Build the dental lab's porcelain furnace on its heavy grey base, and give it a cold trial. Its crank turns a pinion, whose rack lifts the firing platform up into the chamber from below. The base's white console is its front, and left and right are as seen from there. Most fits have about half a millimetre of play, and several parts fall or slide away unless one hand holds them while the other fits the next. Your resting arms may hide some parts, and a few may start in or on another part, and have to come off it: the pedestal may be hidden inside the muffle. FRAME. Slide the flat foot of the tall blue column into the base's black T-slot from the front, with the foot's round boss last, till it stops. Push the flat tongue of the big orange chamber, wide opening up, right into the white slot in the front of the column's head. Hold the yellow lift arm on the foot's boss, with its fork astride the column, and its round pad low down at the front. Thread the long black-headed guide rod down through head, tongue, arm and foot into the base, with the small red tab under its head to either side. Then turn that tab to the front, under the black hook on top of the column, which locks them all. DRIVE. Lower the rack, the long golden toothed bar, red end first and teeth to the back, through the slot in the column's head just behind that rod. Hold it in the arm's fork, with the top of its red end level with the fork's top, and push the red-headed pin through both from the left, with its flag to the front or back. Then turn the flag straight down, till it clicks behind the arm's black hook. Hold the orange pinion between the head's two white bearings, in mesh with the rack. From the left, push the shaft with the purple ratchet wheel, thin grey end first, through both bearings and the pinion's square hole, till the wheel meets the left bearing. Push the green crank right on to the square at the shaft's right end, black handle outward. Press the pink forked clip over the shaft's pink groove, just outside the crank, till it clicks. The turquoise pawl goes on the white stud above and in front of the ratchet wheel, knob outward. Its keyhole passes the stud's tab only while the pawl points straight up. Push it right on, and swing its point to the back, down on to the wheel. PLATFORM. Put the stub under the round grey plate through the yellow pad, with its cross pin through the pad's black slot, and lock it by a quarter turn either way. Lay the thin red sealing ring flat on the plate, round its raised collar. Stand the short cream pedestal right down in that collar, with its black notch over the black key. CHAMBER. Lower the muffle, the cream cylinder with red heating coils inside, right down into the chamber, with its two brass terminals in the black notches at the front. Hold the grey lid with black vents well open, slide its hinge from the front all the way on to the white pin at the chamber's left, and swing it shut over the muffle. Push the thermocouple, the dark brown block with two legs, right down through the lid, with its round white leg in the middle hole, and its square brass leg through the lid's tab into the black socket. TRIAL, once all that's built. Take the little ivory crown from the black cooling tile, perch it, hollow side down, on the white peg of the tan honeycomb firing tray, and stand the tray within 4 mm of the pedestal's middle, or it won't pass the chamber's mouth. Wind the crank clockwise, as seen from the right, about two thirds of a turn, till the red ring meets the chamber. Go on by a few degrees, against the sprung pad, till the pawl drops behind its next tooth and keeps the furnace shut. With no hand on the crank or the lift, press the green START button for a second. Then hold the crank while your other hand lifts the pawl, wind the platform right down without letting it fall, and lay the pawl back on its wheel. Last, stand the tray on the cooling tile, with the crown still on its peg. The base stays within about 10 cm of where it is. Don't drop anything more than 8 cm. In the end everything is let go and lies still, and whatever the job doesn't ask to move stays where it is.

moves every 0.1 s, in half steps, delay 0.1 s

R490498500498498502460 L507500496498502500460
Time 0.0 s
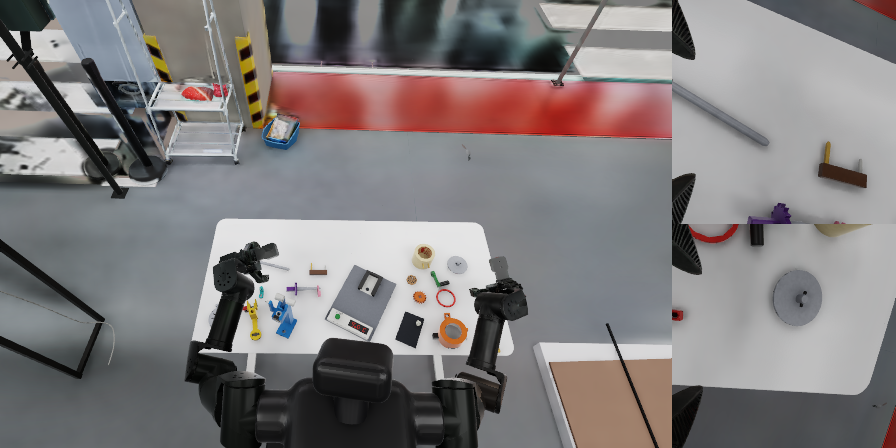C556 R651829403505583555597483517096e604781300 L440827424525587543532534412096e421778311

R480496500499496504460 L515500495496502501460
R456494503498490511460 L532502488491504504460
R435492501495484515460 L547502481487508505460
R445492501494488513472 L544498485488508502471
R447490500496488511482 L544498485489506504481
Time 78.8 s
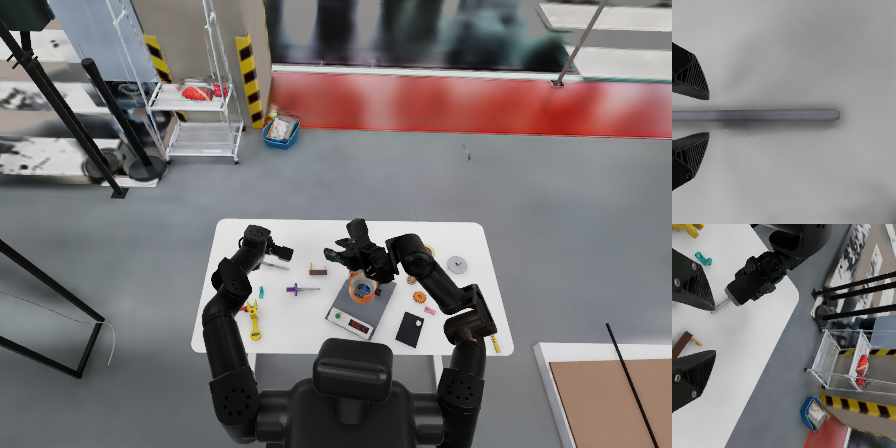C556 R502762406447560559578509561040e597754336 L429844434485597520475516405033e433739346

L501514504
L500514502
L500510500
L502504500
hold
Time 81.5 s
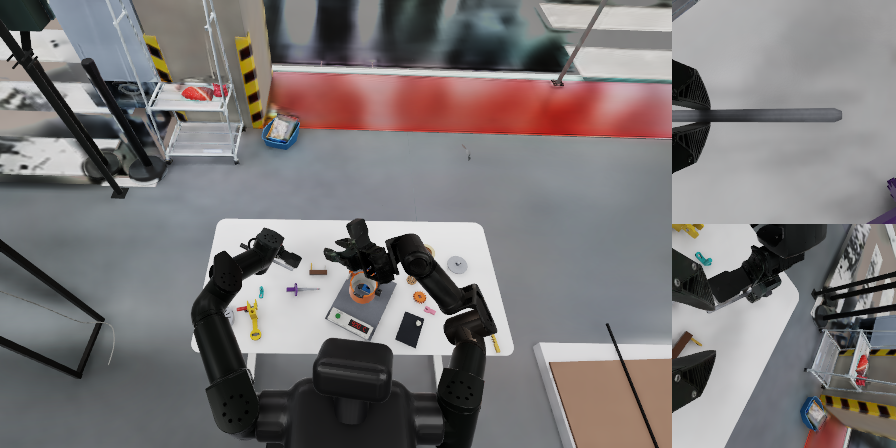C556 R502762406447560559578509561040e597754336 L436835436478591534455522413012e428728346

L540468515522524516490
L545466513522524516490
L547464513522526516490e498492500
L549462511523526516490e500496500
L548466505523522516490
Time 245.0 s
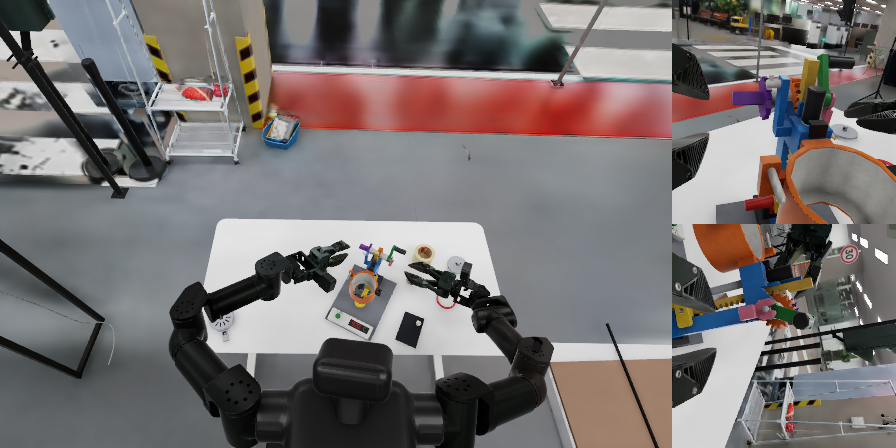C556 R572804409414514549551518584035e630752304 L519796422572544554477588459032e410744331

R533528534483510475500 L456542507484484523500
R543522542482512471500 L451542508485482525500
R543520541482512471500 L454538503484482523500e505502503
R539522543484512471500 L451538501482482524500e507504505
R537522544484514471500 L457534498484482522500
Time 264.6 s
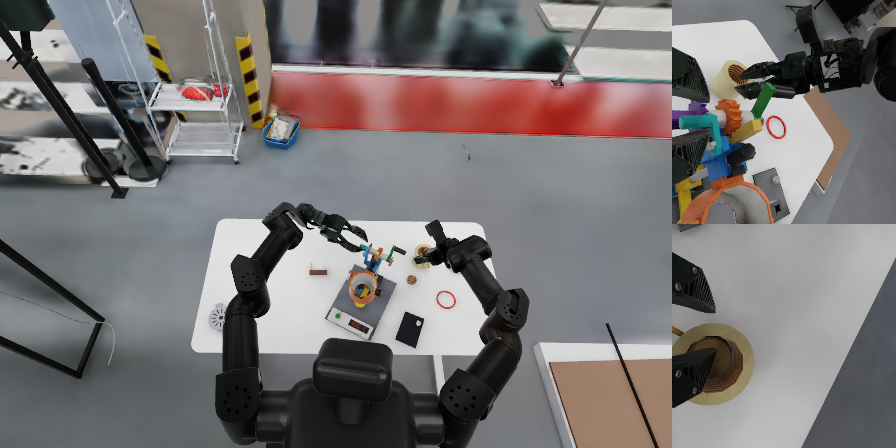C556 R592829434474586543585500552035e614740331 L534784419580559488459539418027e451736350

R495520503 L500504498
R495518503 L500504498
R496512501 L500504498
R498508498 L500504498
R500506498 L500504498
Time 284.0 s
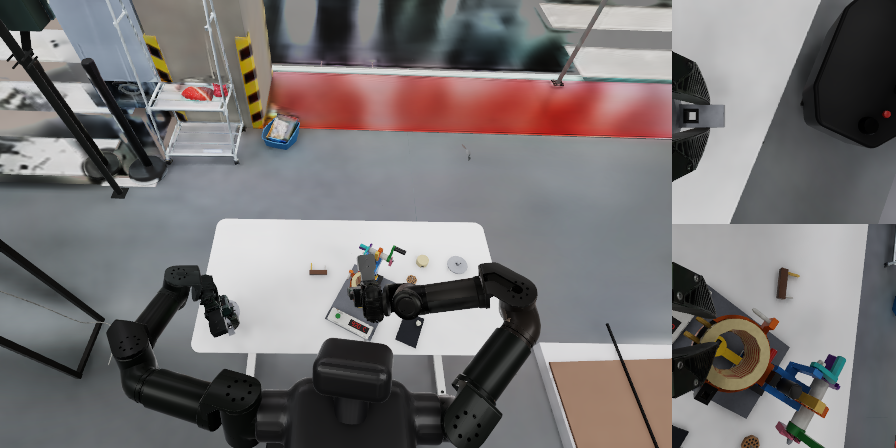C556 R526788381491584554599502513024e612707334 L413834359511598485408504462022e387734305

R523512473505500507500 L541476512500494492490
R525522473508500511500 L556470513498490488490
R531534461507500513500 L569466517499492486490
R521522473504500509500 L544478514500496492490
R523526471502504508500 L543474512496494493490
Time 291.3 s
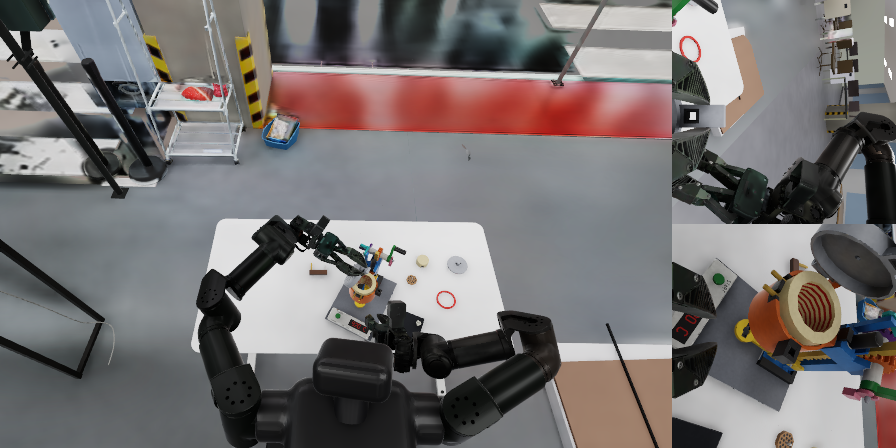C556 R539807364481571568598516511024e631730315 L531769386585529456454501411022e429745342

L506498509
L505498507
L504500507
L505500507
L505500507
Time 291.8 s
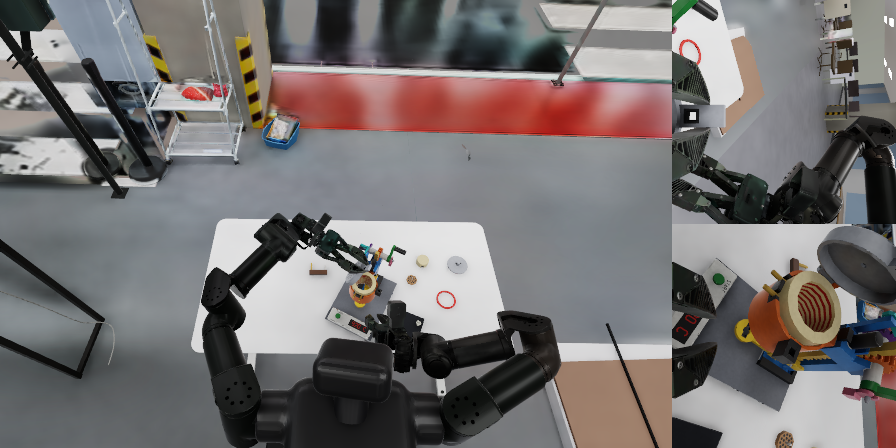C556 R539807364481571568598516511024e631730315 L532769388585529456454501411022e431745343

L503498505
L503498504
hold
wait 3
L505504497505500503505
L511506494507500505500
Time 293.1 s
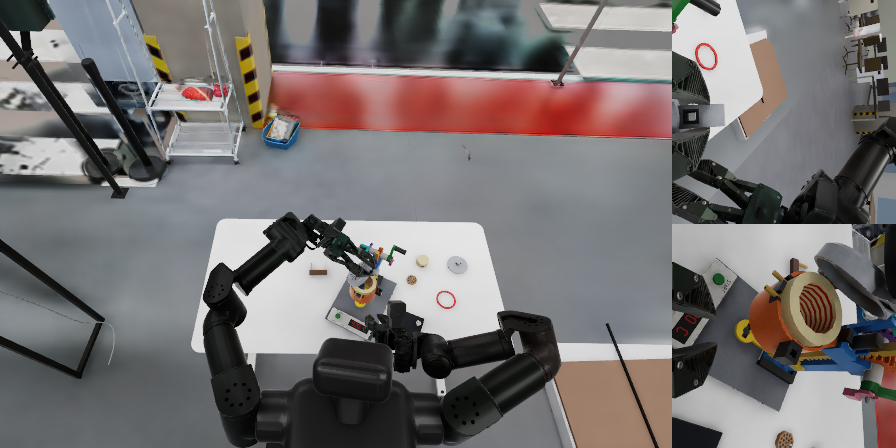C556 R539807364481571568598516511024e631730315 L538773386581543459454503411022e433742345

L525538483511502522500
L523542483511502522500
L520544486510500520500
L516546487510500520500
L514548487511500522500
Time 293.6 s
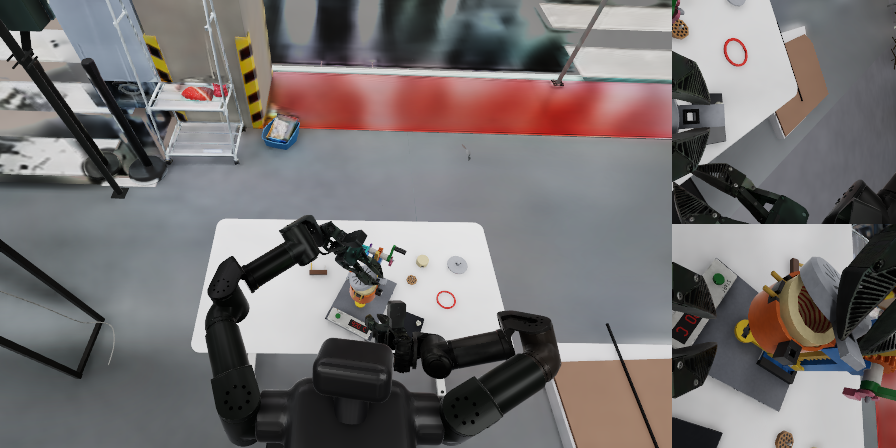C556 R539807364481571568598516511024e631730315 L544782383572559464453503412022e435738347

L511548492511500522500
L507544493508500519500
L503534495505500513500e515506501
L502528498507500513500e513504502
L501526496507500513500
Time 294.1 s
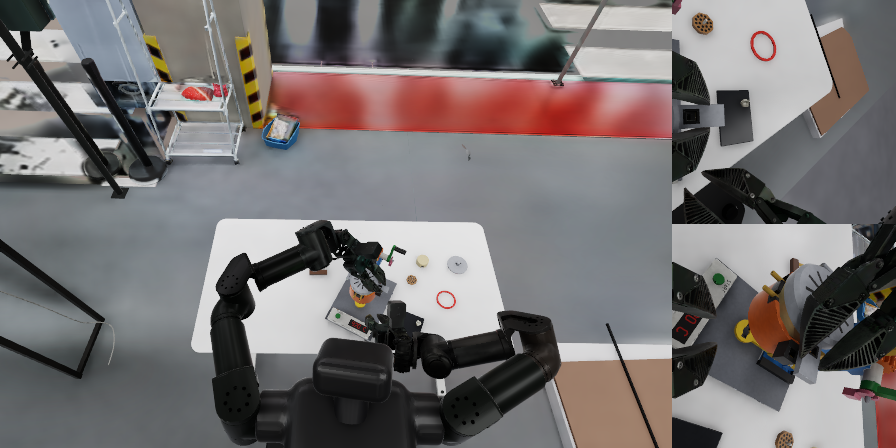C556 R539807364481571568598516511024e631730315 L547792381561573470453503412022e440736348

L499524496506500511500
L498516498504500507500
L498516498504500509500
L498518498505500513500
L498520498505500513500
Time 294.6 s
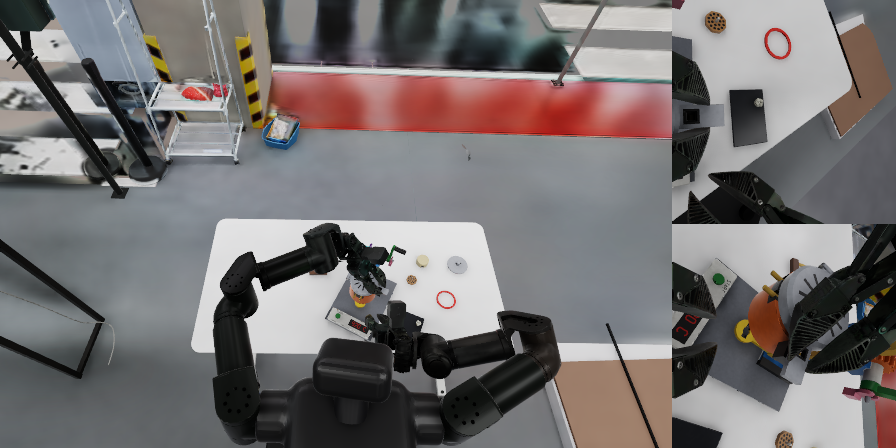C556 R539807364481571568598516511024e631730315 L547796381555579473453503412022e443735349

L496518499506500511500
L496514499504500507500
L496510499
L496510499
L494510499
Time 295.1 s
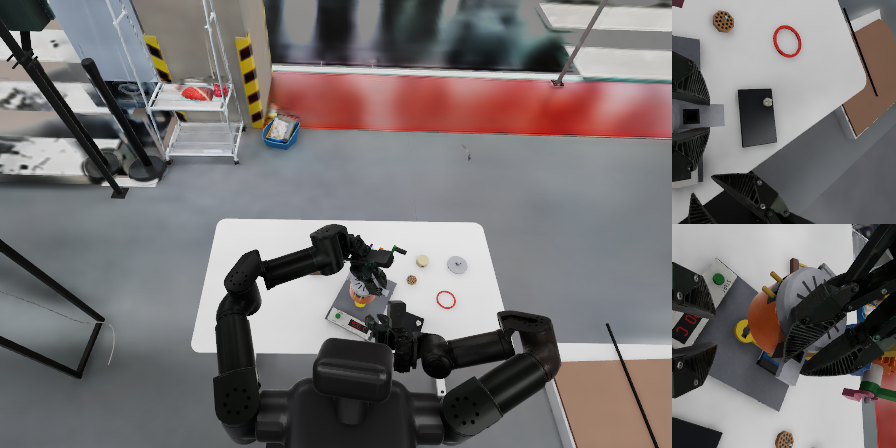C556 R539807364481571568598516511024e631730315 L548797381550583476452503412022e445733350

L494510499
L494510499
L496510499
L496510499
L498506500500500502514
L500502500500500500512
L500500500500500500509
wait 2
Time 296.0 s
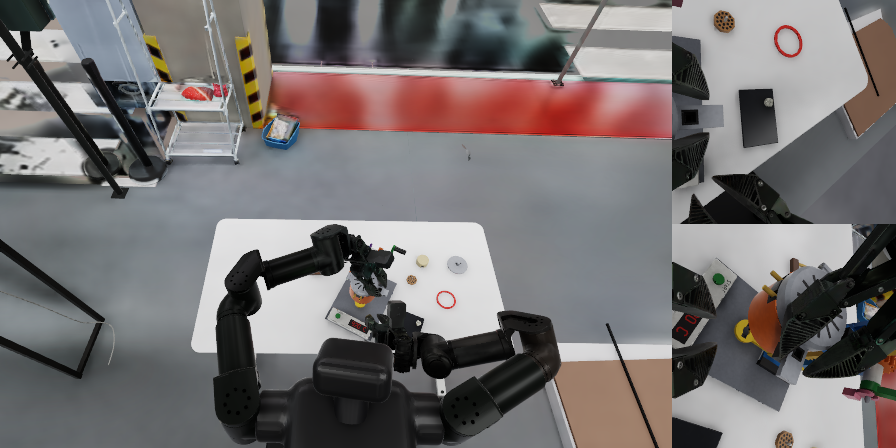C556 R539807364481571568598516511024e631730315 L548798381550583476452503412033e445733350

hold
hold
R507504505502500498540 L492492502500500500540
R514508509502502498540 L489482504500500500540
R532518518501504494540 L474462511502500502540
R544524526502504491540 L462448516504502501536
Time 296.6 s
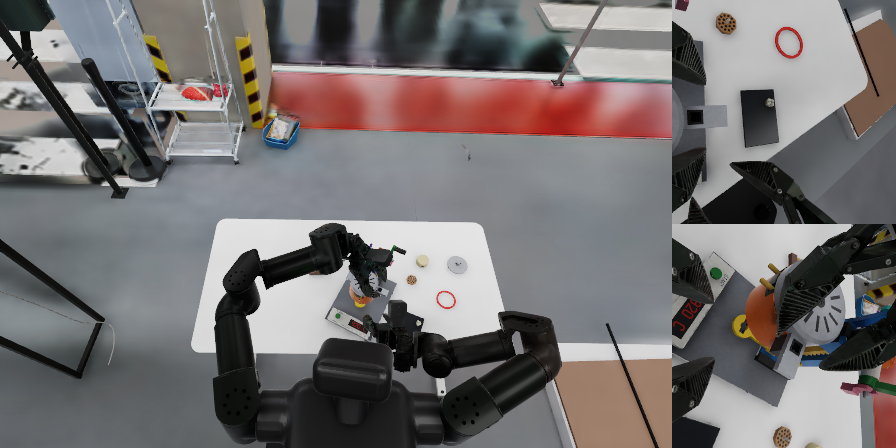C556 R541807365482571569598515510052e632730314 L547796382550583476452503412059e444733350

R539520523503504493533 L467452517504502499525
R545522524501506494522 L467478511511508502515
R553528530500506492510 L462498501518514507506
R560530533500506492500 L457506500518514509500
R559528531501506494500e513504475 L456510503518514507500
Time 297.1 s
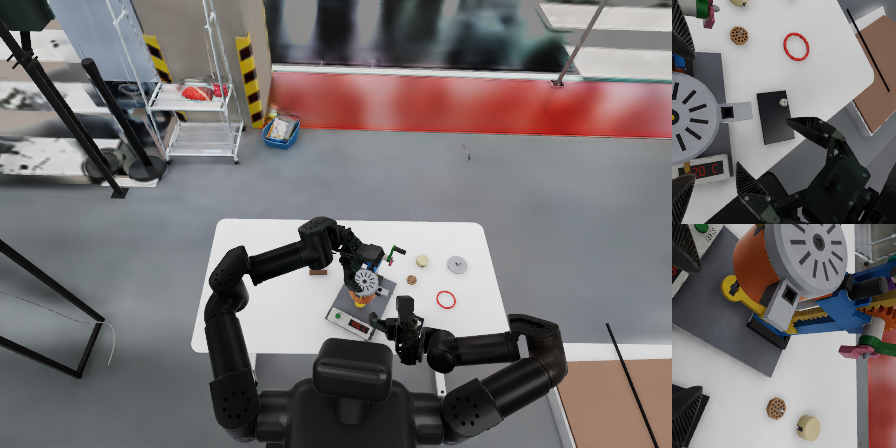C556 R552813372490570570599508506097e634729311 L538789385547586481447510416097e437727349

R561526533499508494500e511506475 L454516505518516509500
R559526531499508494500 L454520505518514509500
R558524533499508496500 L451520512516514509500e471504489
R560524535499508496500 L443520521516514511500
R558520537499510496500 L445522521516514511500
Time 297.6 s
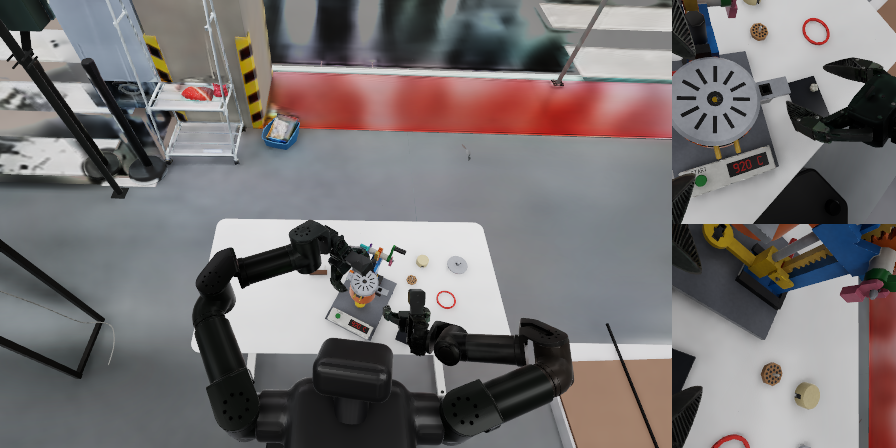C556 R567820380498571570600503500097e636729306 L527792387538592490435519426096e430725347

R557516540500510498500 L442522526516514511500
R555516542500508500500 L439524532515514513500
R557514542502508500500 L440524536515512515500
R557512542502508500500 L448528535515512513500
R557514542502510500500 L451530532515514513500
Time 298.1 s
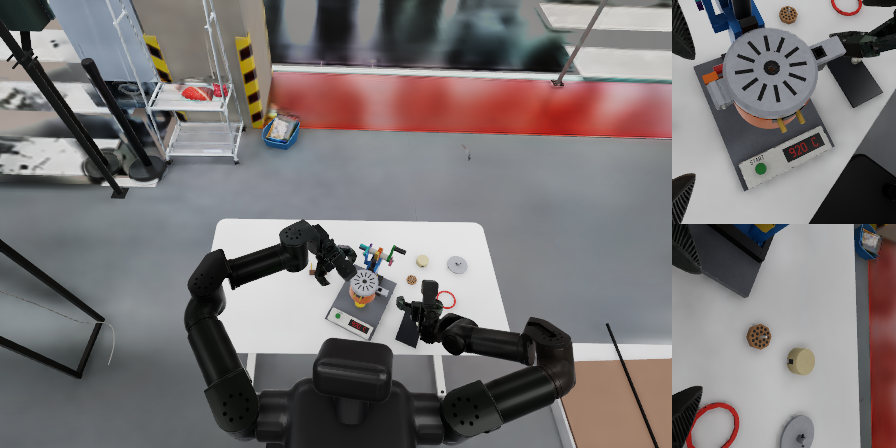C556 R583825391505571570600502492097e637729305 L512798395527596501423522440096e424725345

R556512544502510500500e500510498 L453534532515514513500
R551514543502506500500e498512498 L463536530514514511500e495514497
R555520540502506500500 L469540527514516511500e498518498
R556520538502508500500 L474544522514516509500
R552520539502506500500 L476546521512516510500
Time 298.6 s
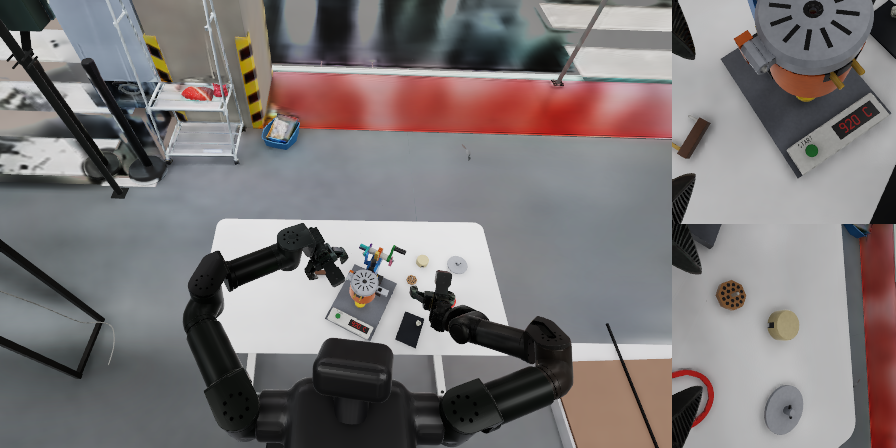C556 R596828401510570571599501485097e637730305 L503805403518598511414521454096e423726344

R553520541502506498500 L478552521513516512500
R552522539502506498500 L480552522513516512500
R549522541504504497500 L482554520511518512500
R553524541504506497500 L478554525511518514500
R550522537502506498500 L480552522513516514500
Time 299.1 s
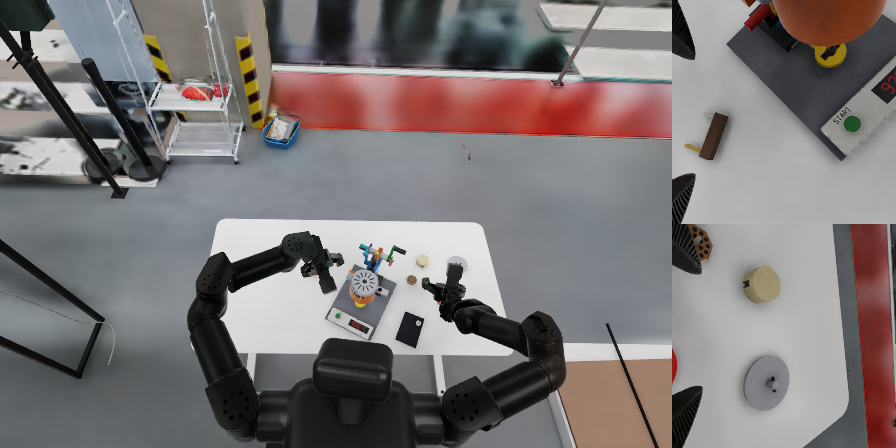C556 R612833413515568572598500479097e634732310 L497818410511597522406517472096e426729345

R549522539502506500500 L480552522511516512500
R550520539502506500500e485526515 L480554520509518515500
R546520536502506500500e486526513 L480550520509514515500
R529516521 L488534511506508509500
R520514517500502500500 L489526508504508507500
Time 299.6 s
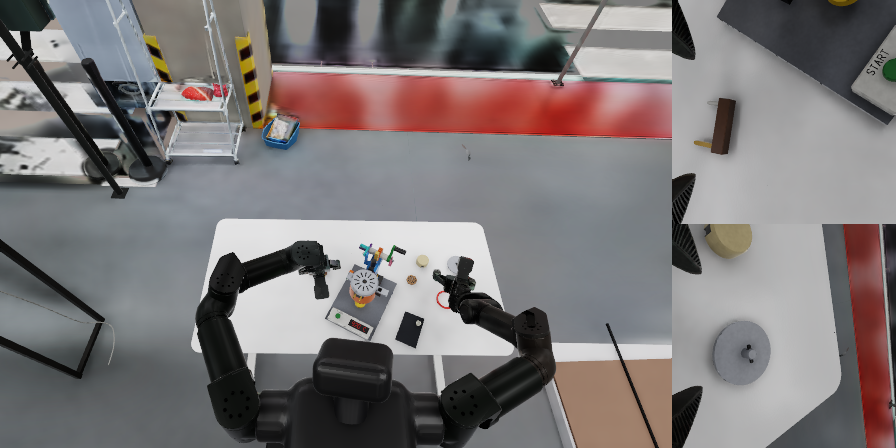C556 R625837422520566572596500473097e631736314 L493829416504595531401508487096e431732347

R520510518502504500500 L490524510505510507500
R520508518 L489524508505508507500e508516500
R515510513502502502500 L491522504503506505500
R513508512 L495518505501504504500
R510508508 L497514505501504504500
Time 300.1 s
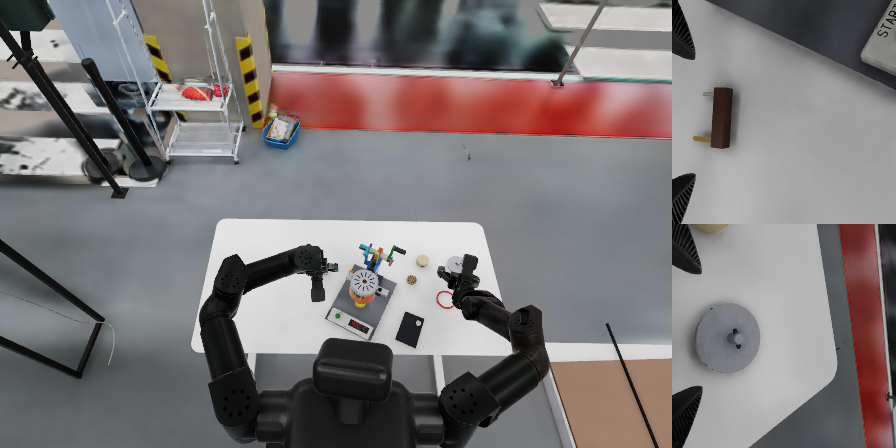C556 R631839426522565573596500470097e628738316 L491834418501594535400504493096e433734347

R506506509500502500500 L495514503501504504500
R505506507 L494514501501504504500
R505506507 L495512503503504504500
R507506507500500502500 L496512503
R501506504 L496510501
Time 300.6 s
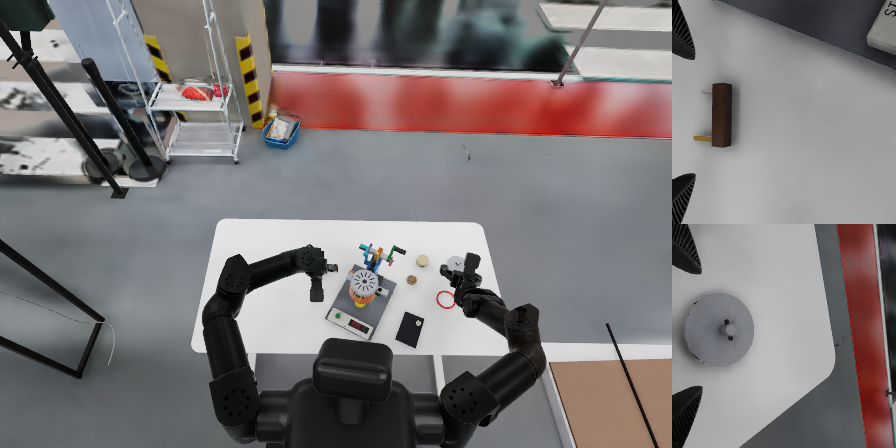C556 R634840429523565573595501469097e627740318 L490837420500593537400501497096e434735347

R496504501 L498506498
R494502499
R496502499
R496502501
R496502501
R496502499
hold
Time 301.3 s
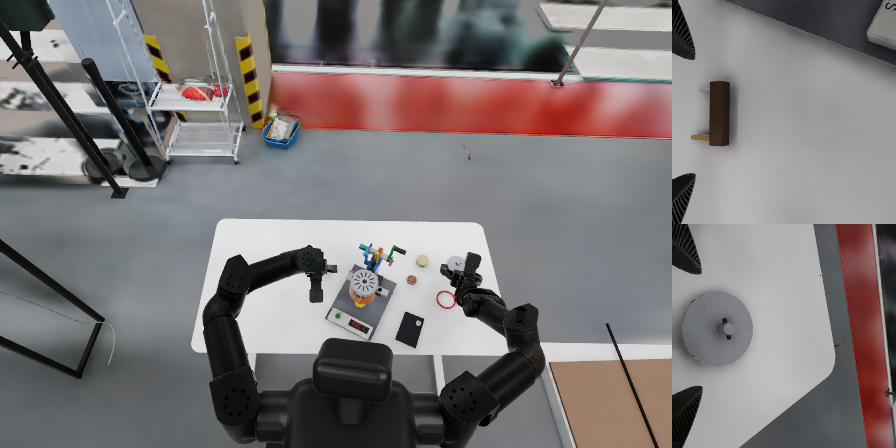C556 R634840429523565573595501469097e626740318 L489838420500593537400501497096e435735347

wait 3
R503514514 L501516506
R505526527 L500534512
R503518518 L499528506
R501516516 L499524506
R508518519 L502524510
R504518520 L500526508
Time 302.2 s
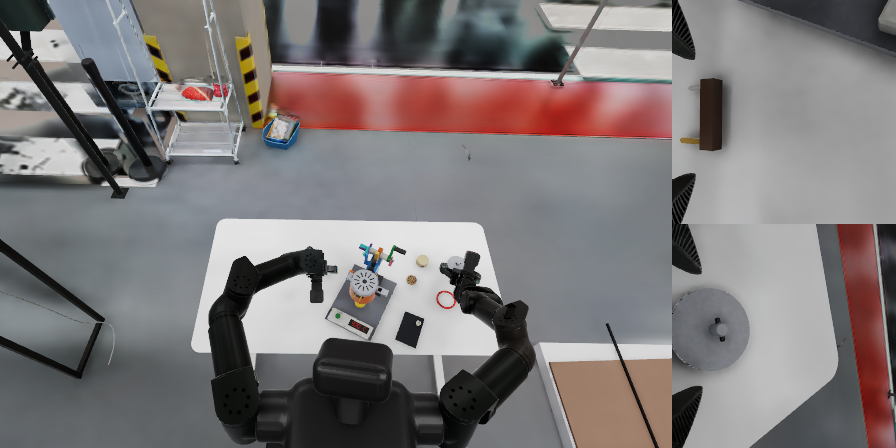C556 R636845434523565573595501469097e622744322 L490843422500593537400501497096e439738348

R503516516 L497522507
R503512514 L499518506
R502510512 L501516504
R502510512 L501514504
R504510511 L499514504
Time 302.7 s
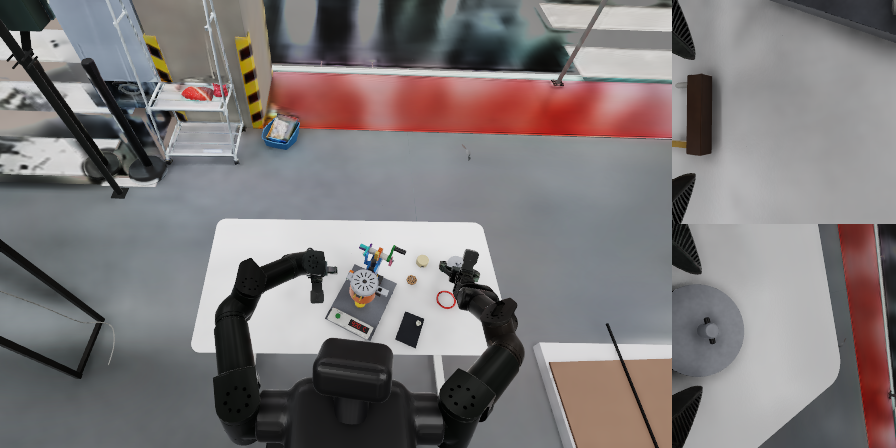C556 R636848437523565573595501469097e616748325 L490848424500593537400501497096e443741348

R504510511 L499514506
R501506506 L500510502
hold
hold
hold
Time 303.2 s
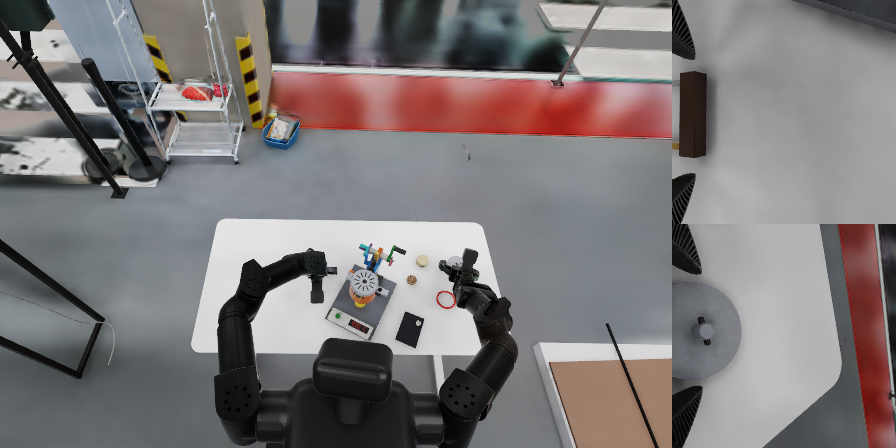C556 R637850439523565573595501469097e613750327 L490851425500593537400501497096e445742348

hold
R502500502500502500460 L500500500500500502460
R502500502500502500460 L500500500500500502460
R500500500500500498460 L500500500500500500460
R500500498500500498460 L498500500500500500460
R500500500500500500460 L498500500500500500460
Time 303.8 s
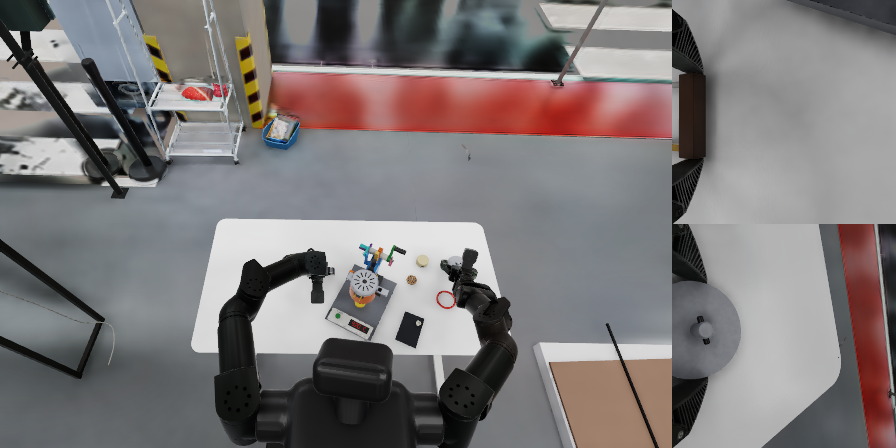C556 R637850439523565573595501468084e613750327 L490850425499593537400500498074e445742348

R500502500500500500460 L498500500500500500460
L498500500500500500460
hold
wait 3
R500490500 L500488500
R500478500 L500478500
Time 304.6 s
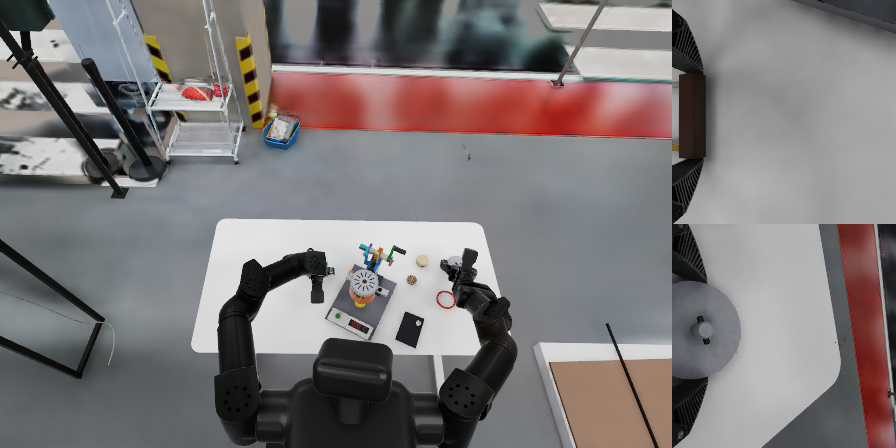C556 R637850439523565573595501468084e614749327 L490850425499593537400500498074e444742348

R493454493496498503490 L506452499499496494490
R486432489493496507490 L511432494497490486490
R471448477488494513490 L513438495496484480490
R460474465483494516490 L517456493495482476490
R461490467485494515490 L516472491496486480490
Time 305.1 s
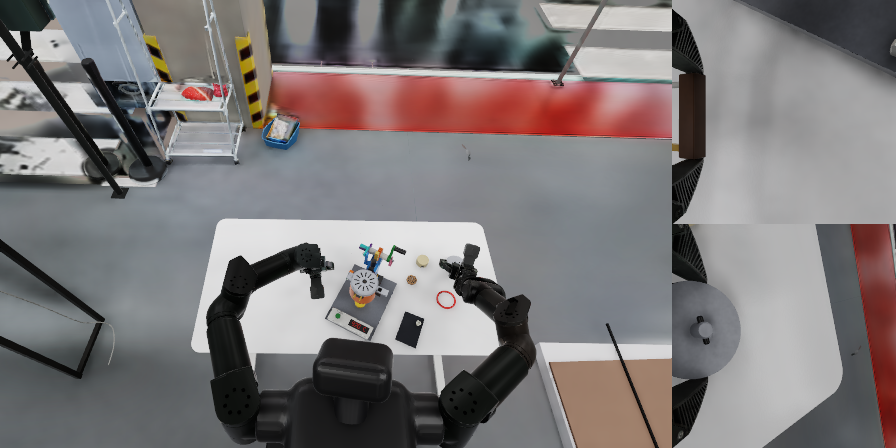C556 R631842433516572567596504472084e622740324 L491839423505594534401510489074e436737347

R463488469487494515490 L513474491496486480490
R457490459485494517490 L516472491496484478490
R456490464487494515490e519488482 L513472493496486480490
R458484463487496515490e517490480 L513472493494486481490
R455480458483496518490 L513468495496484478490
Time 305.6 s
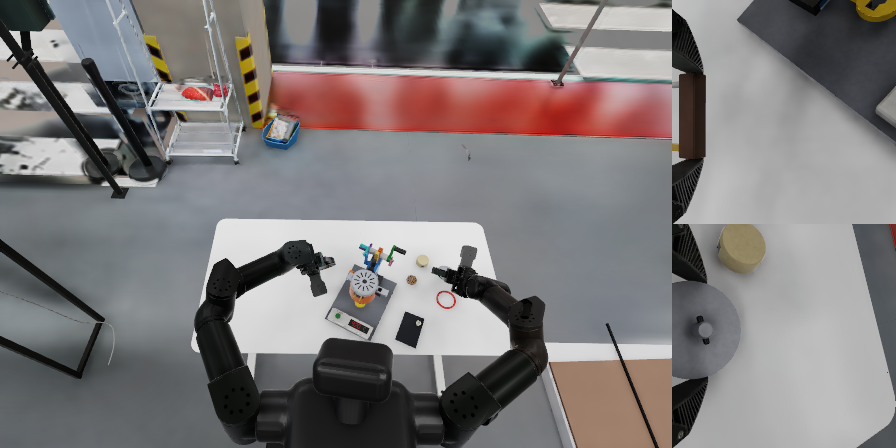C556 R619842422502583555596513476084e627734320 L493833421517593532406526476074e428737344

R457480458485496517490 L512470498496484478490e470512483
R459468467487496517490 L511470496496484478490e472512483
R455468460485496519490 L511468496496484478490
R456466464487496519490 L511466496496486480490
R456470462487496517490 L510466498496484478490
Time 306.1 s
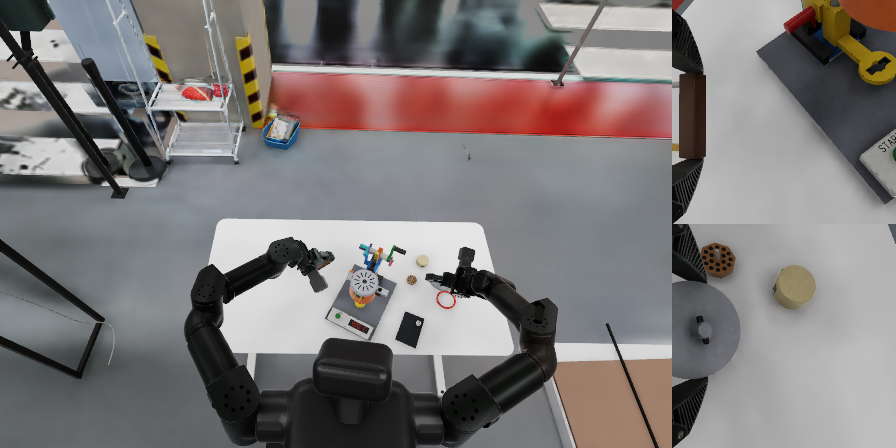C556 R608839410488590542594523477084e630731317 L495826420528590532416539463074e421738341

R453472458485496517490 L510464498496484478490
R453472458485496517490 L506466499496484480490
R453476458485496517490 L508464498496484478490
R451482457485494517490e505506493 L506464499496484478490
R450484455485494517490e503510493 L504464501496484480490
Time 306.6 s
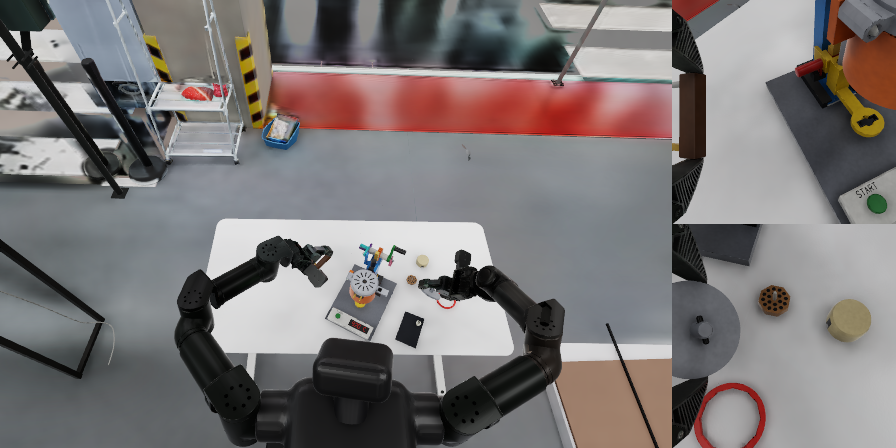C556 R595834396471592525591535476084e631728315 L497817420541585533432553449074e414739336

R452488452485496517490 L506466501496484480490
R454490452485496515490 L506466499496484478490
R451488450483496518490 L506466499496484478490
R470492471490498510490 L504478499498492488490
R472494471492496510490 L506480499498492488490
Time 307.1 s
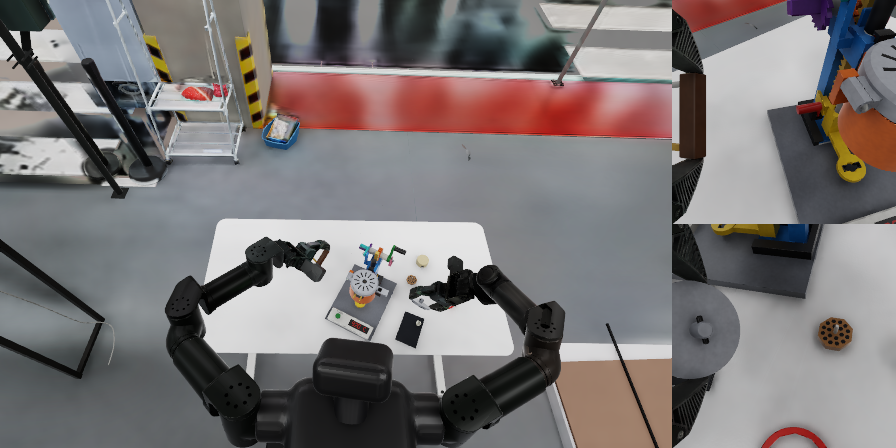C556 R582831384457590511586544474084e631730315 L497809420550578537450561439074e409739332

R459490457487494515490 L508476498497486482490
R449488447483494518490 L506472499496484480490
R451488448483494516490 L507474496494484481490
R453486446483494516490 L510474498494484481490e488518482
R455488448483492516490 L510476498496484480490e491520484
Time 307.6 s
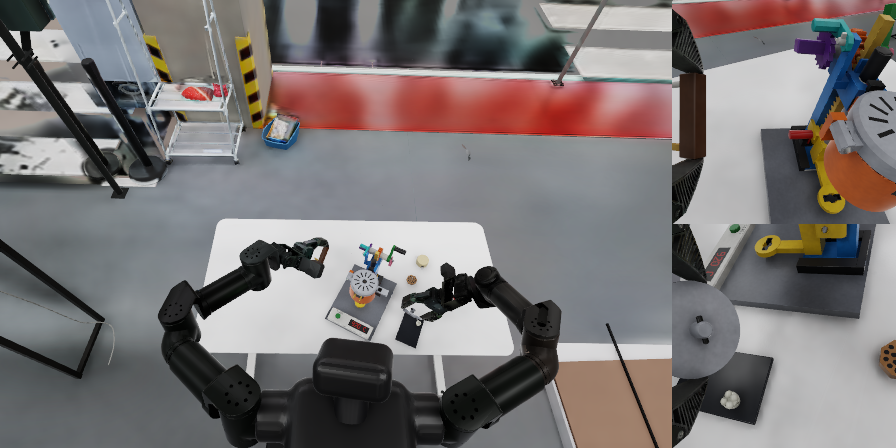C556 R571829372445584497581552472084e630731316 L498803420556572541467565431074e406741329

R457486445483492518490 L514480497496482478490
R455484446483494518490 L514484497494482479490
R459484449483494516490 L515484495494484481490
R476490472492496510490 L516482497494480479490
R493496493e499510496 L522478496493478475490
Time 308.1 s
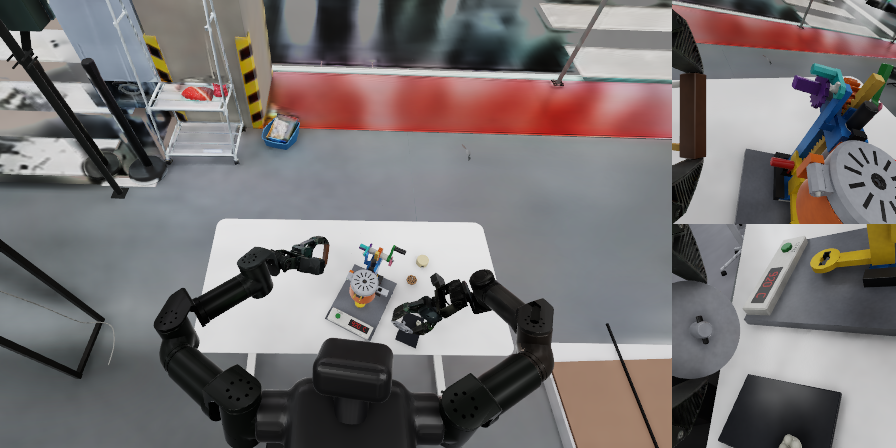C556 R561826358435574481575558468084e629733317 L501799420561563548491565425074e404745325

L527478495491476473490
L527478495491474473490
R498496502 L531472492491474473490
R498496502 L533470489491476473490
L535462489493476473490
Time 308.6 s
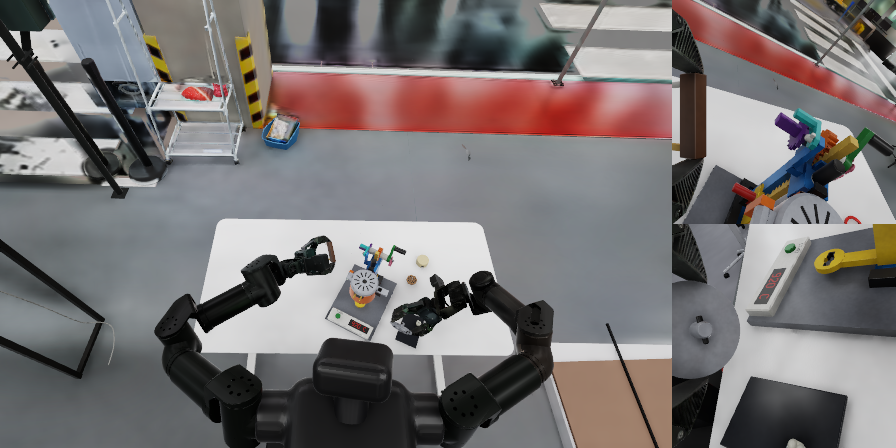C556 R561826357435573481575558468084e629734317 L507793419562553559525558422074e405750323

L534458485491474473490
L540450476489476474490
L543444469491476473490
L543444461491478475490e538552497
L546452452491482477490e546558495
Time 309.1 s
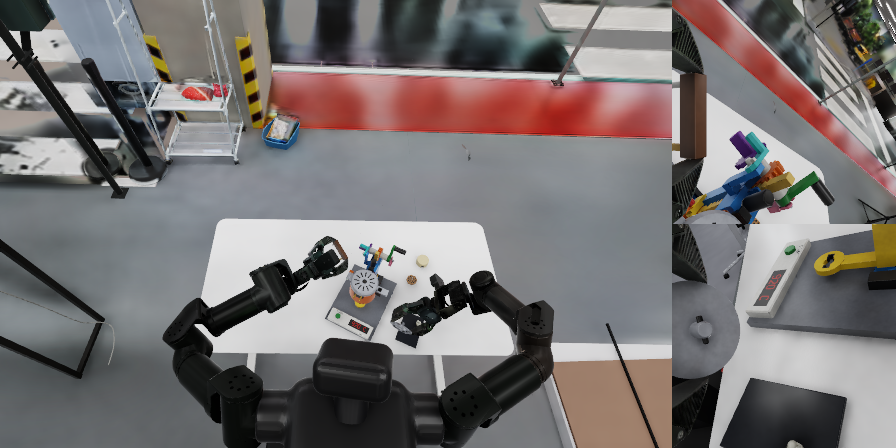C556 R560826358435573481575559468084e629734317 L514783416557545569553544427074e409756323

L541458457494486479490
L542470455494488481490
L547474450494486481490
L554478444494486479490
L557484446493484477490
